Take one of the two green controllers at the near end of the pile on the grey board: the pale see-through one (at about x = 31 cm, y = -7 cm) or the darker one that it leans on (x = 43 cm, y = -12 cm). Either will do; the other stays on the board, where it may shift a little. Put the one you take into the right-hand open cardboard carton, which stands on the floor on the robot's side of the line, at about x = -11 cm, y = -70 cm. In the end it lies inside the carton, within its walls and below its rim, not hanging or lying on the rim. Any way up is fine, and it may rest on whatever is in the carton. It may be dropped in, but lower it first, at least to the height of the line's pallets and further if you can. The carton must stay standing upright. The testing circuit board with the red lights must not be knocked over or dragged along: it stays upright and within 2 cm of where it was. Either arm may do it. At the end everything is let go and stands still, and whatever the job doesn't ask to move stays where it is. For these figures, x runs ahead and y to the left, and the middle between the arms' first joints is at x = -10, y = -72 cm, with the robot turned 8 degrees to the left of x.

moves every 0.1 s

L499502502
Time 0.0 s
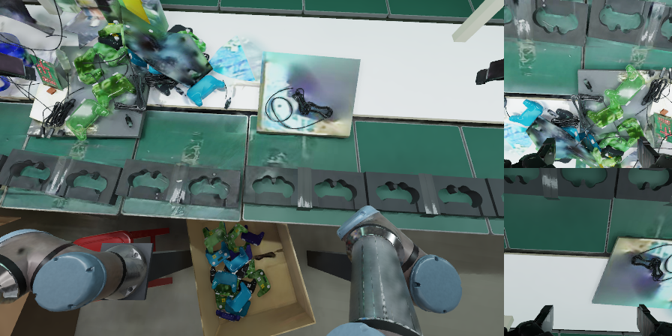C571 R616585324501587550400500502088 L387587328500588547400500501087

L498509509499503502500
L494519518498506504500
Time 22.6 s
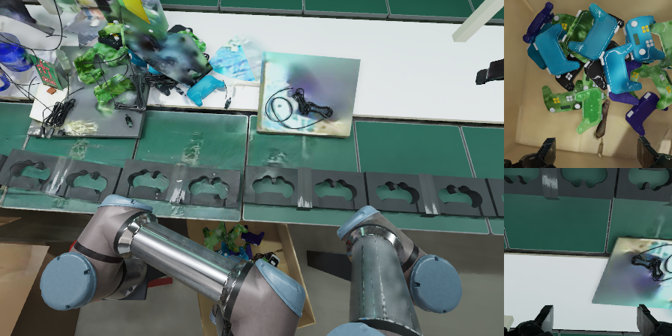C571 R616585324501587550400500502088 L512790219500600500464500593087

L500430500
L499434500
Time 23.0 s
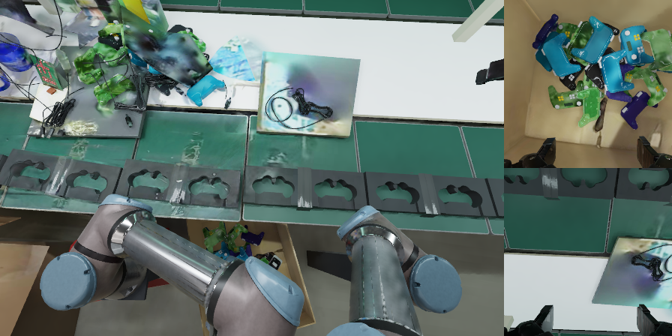C571 R616585324501587550400500502088 L512773219500600500464500593087

L500467500
L500480500
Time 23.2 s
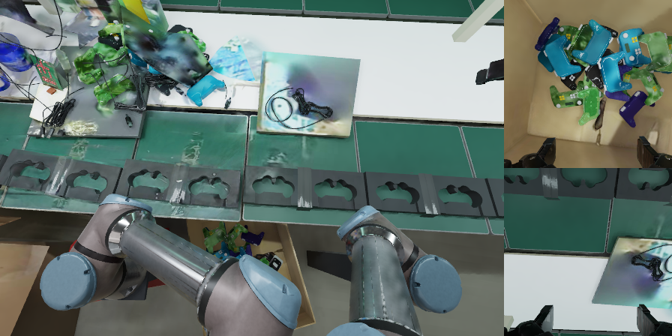C571 R616585324501587550400500502088 L512769219500600500464500593087

L500490499
L500494499
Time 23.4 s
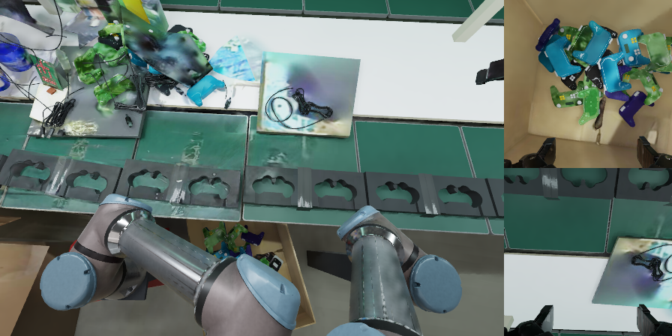C571 R616585324501587550400500502088 L512767219500600500464500593087

L500497499
L500498499
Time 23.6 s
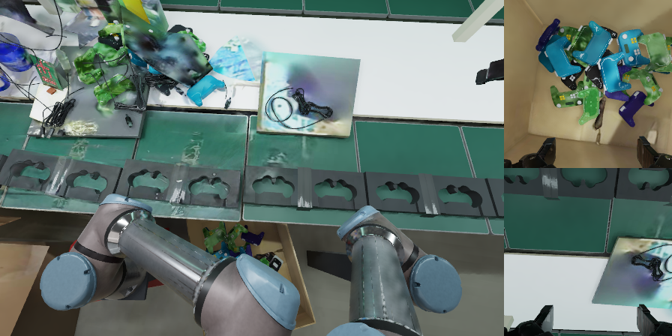C571 R616585324501587550400500502088 L512767219500600500464500593087

L500498499
L501498499
L501498499
L501498499
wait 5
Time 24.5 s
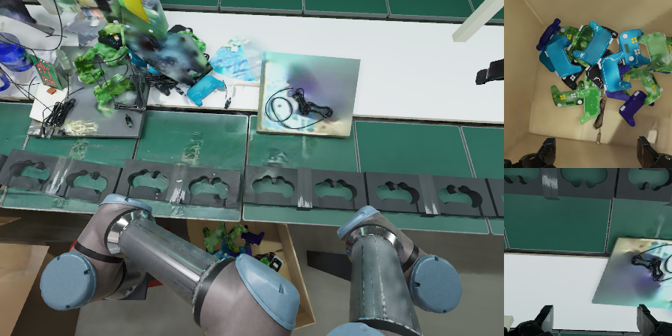C571 R616585324501587550400500502088 L512767219500600500464500593087

hold
hold
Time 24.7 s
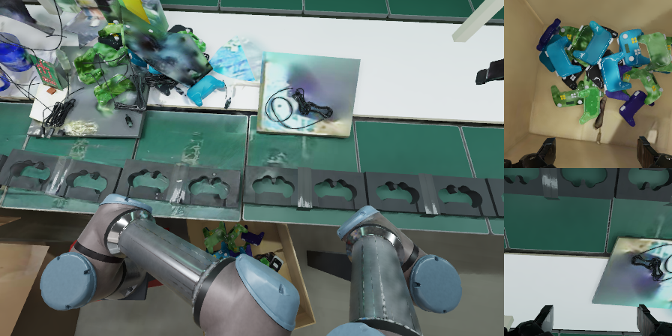C571 R616585324501587550400500502088 L512767219500600500464500593087

hold
hold
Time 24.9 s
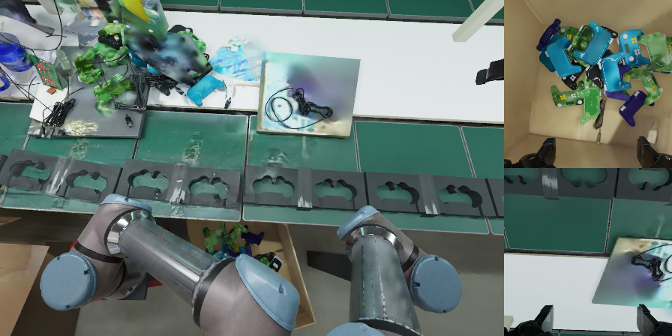C571 R616585324501587550400500502088 L512767219500600500464500593087

hold
hold
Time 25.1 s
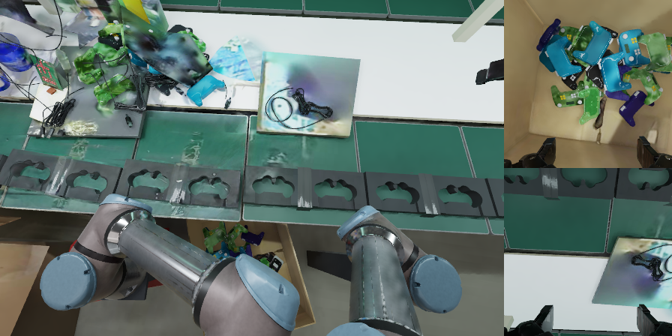C571 R616585324501587550400500502088 L512767219500600500464500593087

hold
hold
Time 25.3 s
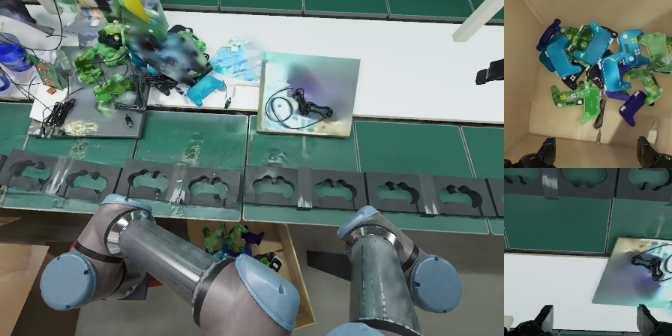C571 R616585324501587550400500502088 L512767219500600500464500593087

hold
hold
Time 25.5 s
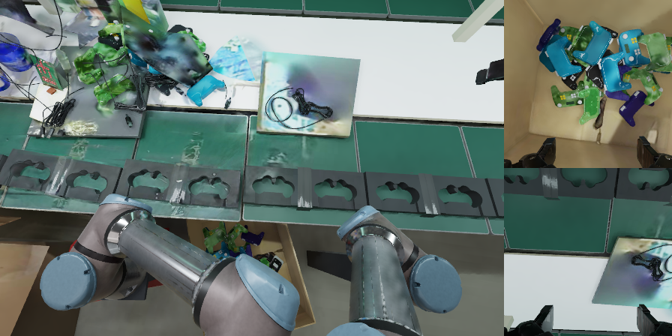C571 R616585324501587550400500502088 L512767219500600500464500593087

done
